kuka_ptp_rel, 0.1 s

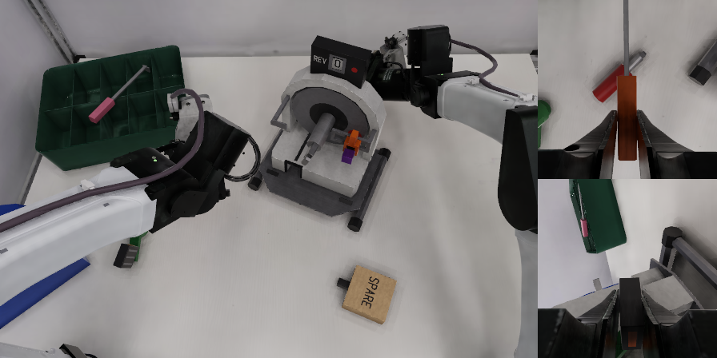R joints 11 136 98 0 -49 60, 520 -56 108, 37 84 -40, -16 -36 -92, 19. L joints -36 89 58 -29 -35 -37, 328 165 117, 68 21 -70, 22 -97 -8, 16. Camera -3 6 703, 50 7 -86, 4 -100 -5

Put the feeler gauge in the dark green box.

R: PTP_REL {A1 0.01, A2 0.01, A3 -0.05, A4 0.05, A5 0.02, A6 -0.01}
R: GRIP(18.8)
L: PTP_REL {A1 1.56, A2 0.28, A3 1.36, A4 -0.48, A5 0.90, A6 1.53}
L: GRIP(0.0)
